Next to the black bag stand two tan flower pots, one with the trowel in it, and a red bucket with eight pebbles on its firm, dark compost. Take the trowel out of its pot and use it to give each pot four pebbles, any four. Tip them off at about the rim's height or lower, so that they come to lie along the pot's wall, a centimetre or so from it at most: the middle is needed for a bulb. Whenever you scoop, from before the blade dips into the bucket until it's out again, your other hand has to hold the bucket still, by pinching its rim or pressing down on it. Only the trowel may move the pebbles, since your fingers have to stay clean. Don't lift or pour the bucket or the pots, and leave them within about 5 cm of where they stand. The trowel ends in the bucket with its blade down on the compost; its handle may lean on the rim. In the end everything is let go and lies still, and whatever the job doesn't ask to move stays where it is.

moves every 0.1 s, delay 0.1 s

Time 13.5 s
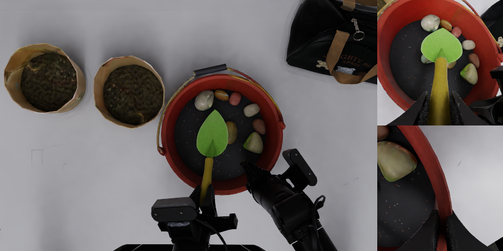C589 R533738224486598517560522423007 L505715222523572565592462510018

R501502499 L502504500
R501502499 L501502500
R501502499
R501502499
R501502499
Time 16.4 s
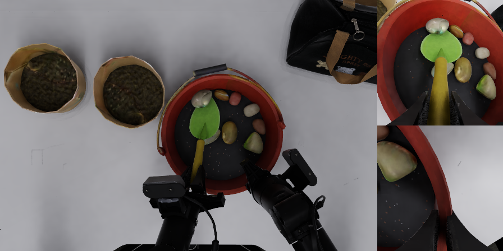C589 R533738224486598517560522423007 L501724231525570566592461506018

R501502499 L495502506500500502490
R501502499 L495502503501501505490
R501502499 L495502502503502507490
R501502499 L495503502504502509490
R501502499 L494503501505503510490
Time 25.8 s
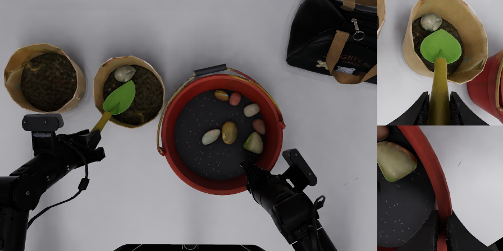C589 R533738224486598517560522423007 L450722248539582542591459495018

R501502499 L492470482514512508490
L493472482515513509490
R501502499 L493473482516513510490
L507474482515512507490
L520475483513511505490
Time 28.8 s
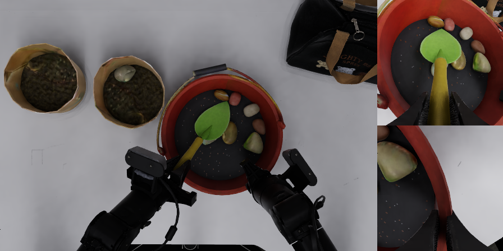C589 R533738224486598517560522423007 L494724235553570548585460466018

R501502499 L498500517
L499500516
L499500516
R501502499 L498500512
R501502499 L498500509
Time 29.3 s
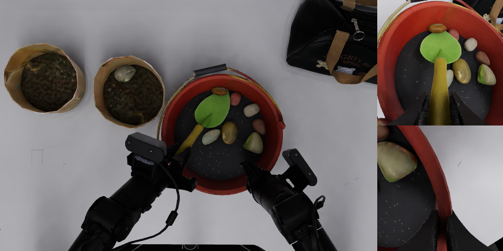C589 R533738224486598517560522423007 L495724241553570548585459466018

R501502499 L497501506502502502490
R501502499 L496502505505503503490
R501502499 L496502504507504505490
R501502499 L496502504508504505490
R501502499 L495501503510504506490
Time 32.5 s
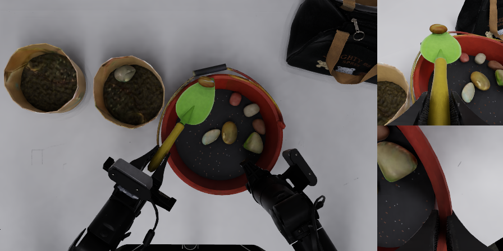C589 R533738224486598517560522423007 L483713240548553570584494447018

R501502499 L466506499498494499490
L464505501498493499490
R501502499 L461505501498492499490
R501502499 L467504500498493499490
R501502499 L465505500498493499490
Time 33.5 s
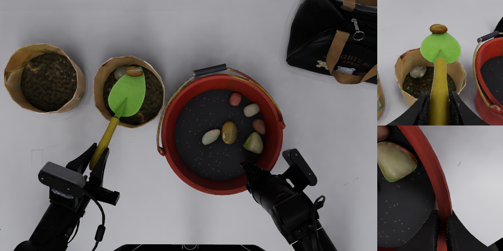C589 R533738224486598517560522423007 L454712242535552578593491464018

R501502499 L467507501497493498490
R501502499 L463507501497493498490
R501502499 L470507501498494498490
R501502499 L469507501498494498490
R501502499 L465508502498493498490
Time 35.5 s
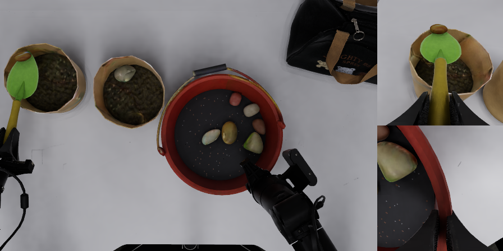C589 R533738224486598517560522423007 L408723251511561579599483499018

R501502499 L503517513477494488490
R501502499 L504519513476493488490
L503520513476492488490
R501502499 L501517508483494492490
R501502499 L500514502490495495490
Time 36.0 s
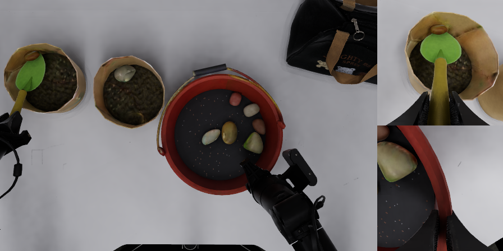C589 R533738224486598517560522423007 L409727258516579560595471512018

R501502499 L504507495493497496490
L508502491492497495490
L510497488492496495490
R501502499 L510493486493496495490
R501502499 L508488485498497497490
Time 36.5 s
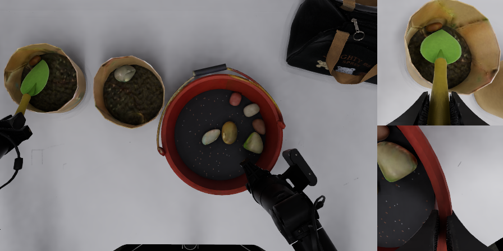C589 R533738224486598517560522423007 L410727256517583553593468520018

L505485485502499498490
R501502499 L504491489
L503500493
R501502499 L502505496
L501507497498500498490
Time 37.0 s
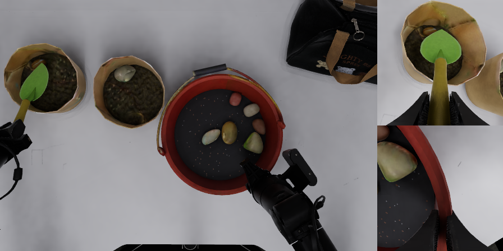C589 R533738224486598517560522423007 L412721252517582555592467520018

R501502499 L501506497498500498490
R501502499 L501506497498499498490
R501502499 L501505497
L500504498
R501502499 L500502499
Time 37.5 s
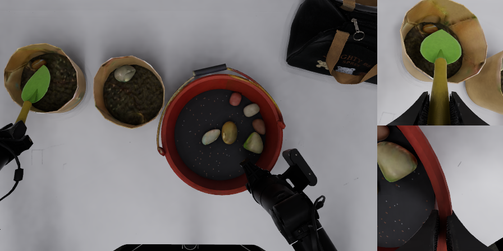C589 R533738224486598517560522423007 L413722252518582554592467520018

hold
R501502499
R501502499
R501502499
L498507501497499498490
R501502499 L495514503495499497490
R501502499 L492513508496499498490
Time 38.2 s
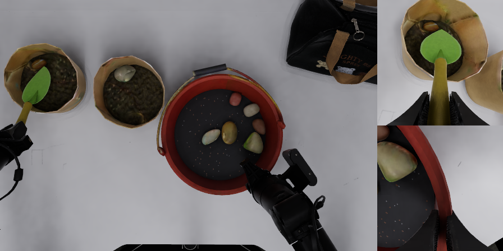C589 R533738224486598517560522423007 L412723251519583553591466522018

L490507513
L489501516
R501502499 L489499517502500500490
R501502499 L493500512
R501502499 L496500507
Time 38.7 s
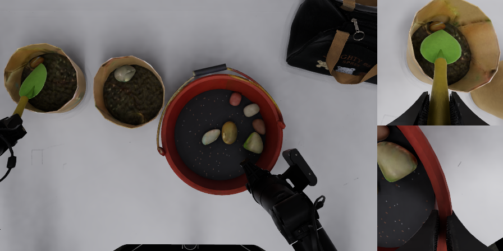C589 R533738224486598517560522423007 L409726256520584551590464525018

R501502499 L502495496503501501490
L507490487504501501490
R501502499 L503480483507506504490
R501502499 L497471484511511506490
R501502499 L491467486512515509490
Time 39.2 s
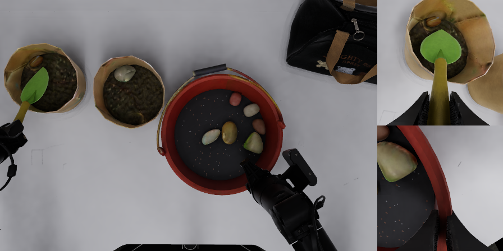C589 R533738224486598517560522423007 L410723252521582553591464520018

R501502499 L490468486512518510490
R501502499 L492469486512519510490
L493469487512520510490
R501502499 L501469488512520509490
R501502499 L509470488512521508490
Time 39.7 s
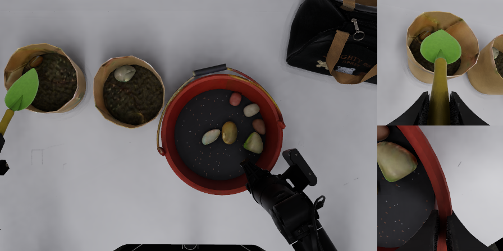C589 R533738224486598517560522423007 L405712246526576560596473494018

R501502499 L525478490508518504490
R501502499 L536484492505516501490
L529491495502510499490
R501502499 L533495496501509498490
R501502499 L538498495500509498490
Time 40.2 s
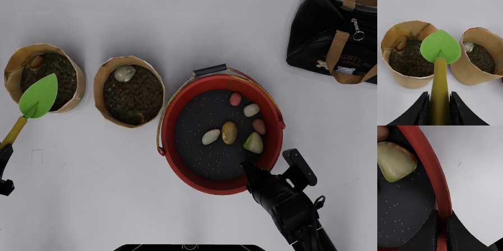C589 R533738224486598517560522423007 L414705243536571560593477472018

R501502499 L533498496500507498490
R501502499 L535497497499507498490
R501502499 L538497497499507497490
R501502499 L531498497499506498490
L532498497499506498490
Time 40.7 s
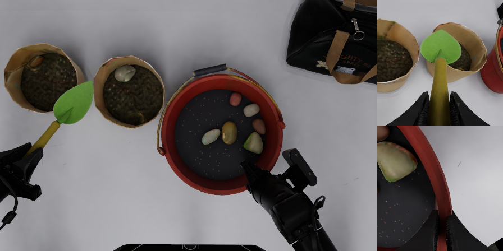C589 R533738224486598517560522423007 L428705241545571554589473463018

L536498497499507498490
L530498498499505499490
R501502499 L532498499500505499490
R501502499 L535498499500506499490
R501502499 L530497500500505499490
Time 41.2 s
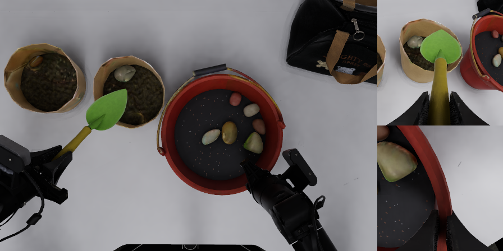C589 R533738224486598517560522423007 L444705240553570547583468455018

R501502499 L532497500499506499490
R501502499 L535497501499506499490
R501502499 L530498503500505500490
R501502499 L532499504500506500490
R501502499 L535499504499506499490
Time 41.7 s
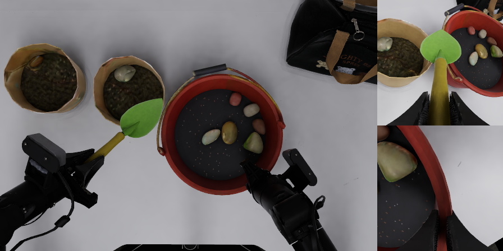C589 R533738224486598517560522423007 L457704238558570541578465449018

R501502499 L531499504500505499490
R501502499 L533499504499506499490
R501502499 L537499505499506499490
L532499505500505499490
R501502499 L534499504499505499490
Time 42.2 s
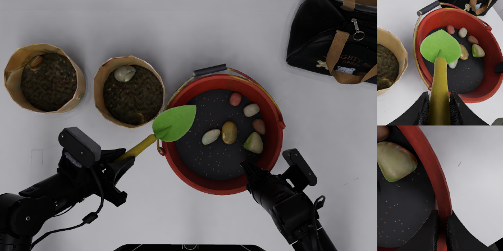C589 R533738224486598517560522423007 L471704238564570533572461443018

R501502499 L538499505499506499490
R501502499 L533499505500506500490
R501502499 L530510504500505500490
R501502499 L529519504500505500490
R501502499 L521531506500503500490
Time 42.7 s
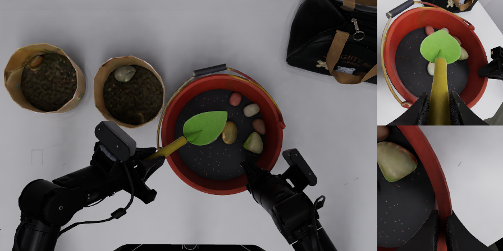C589 R533738224486598517560522423007 L484706238567570525567458439018

L512539506
R501502499 L506540506
R501502499 L505536507
R501502499 L505525507
R501502499 L505517508
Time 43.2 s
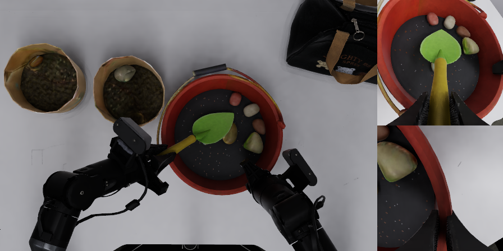C589 R533738224486598517560522423007 L488720239567570523566457439018

R501502499 L507509510
R501502499 L508505513
R501502499 L509501516
L509501517
L509501517
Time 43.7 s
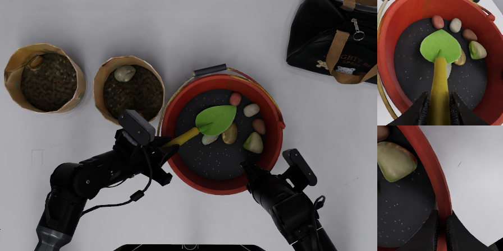C589 R533738224486598517560522423007 L490724244568570524566457439018

L509501515
R501502499 L509501515
R501502499 L509501514
R501502499 L507501510
R501502499 L506501506
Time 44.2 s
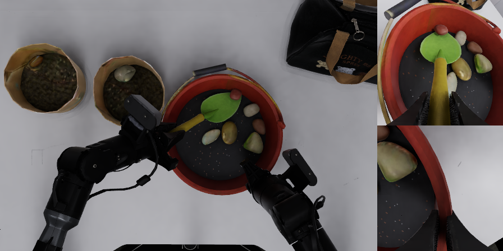C589 R533738224486598517560522423007 L492724250568569524566457438018

R501502499 L504502504504502501490
R501502499 L503503504507503501490
R501502499 L503503503509504502490
R501502499 L502503503510504502490
L502502502512504502490
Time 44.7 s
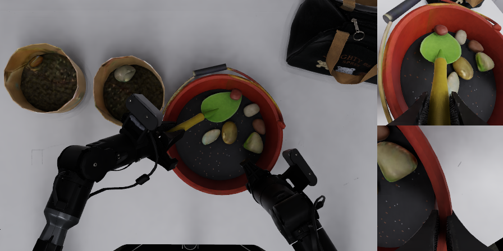C589 R533738224486598517560522423007 L492724250568569525564461434018

R501502499 L501501501513505502490
L501499501515505502490
R500502499 L501498501515505502490
L500493501518505500490
L498489501520506499490
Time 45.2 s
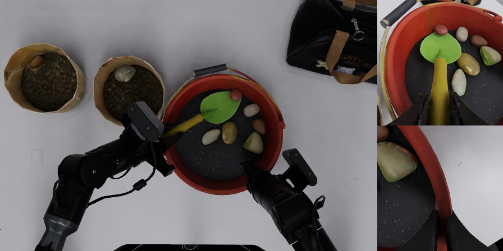C589 R533738224486598517560522423007 L491726250568567530560474425018

L498483500521505497490
L496479501521504497490
L496471500515502496490
L495465499510501496490
L497473498506500497490
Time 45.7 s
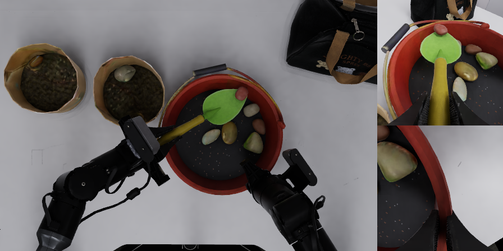C589 R533738224486598517560522423007 L490720249572556540554490416018

L499483499503500498490
L501490500
L502493500
L501493500
L501493500
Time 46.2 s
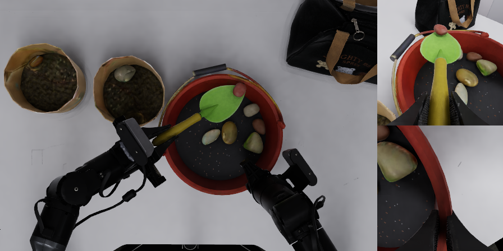C589 R533738224486598517560522423007 L489716249573554542555491417018

L501493500
L501494500
L500497500
hold
hold
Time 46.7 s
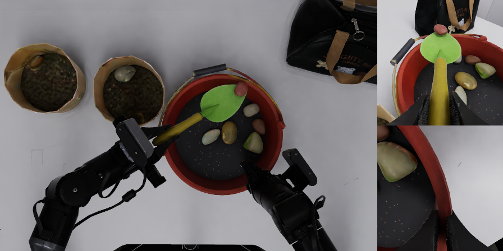C589 R533738224486598517560522423007 L489715249573553543554492417018

hold
L487500494500492500490
L473499488500484500490
L463500486499478500490
L460501489499475500490
L461502491499475500490
